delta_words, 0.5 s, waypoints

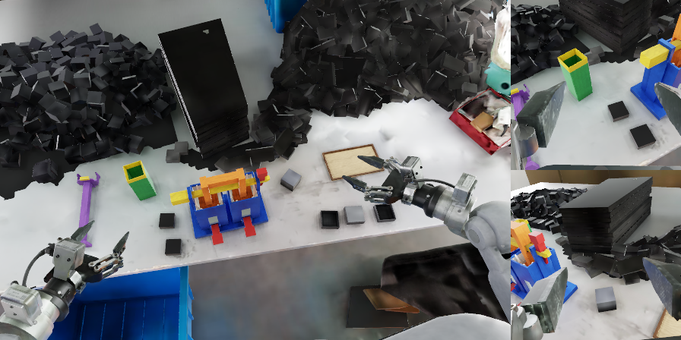R 227 696 401, -75 30 59, 63 1 78, 68. L -303 691 250, 21 43 87, 96 9 -28, 76. Camera 941, 0 87 49, 100 0 0

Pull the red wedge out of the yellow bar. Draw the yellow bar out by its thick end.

R left 100 down 9 away 14 ccw 31 tipright 2 close 26 L right 62 down 8 away 71 tipnear 16 cw 32 tipleft 12 close 24
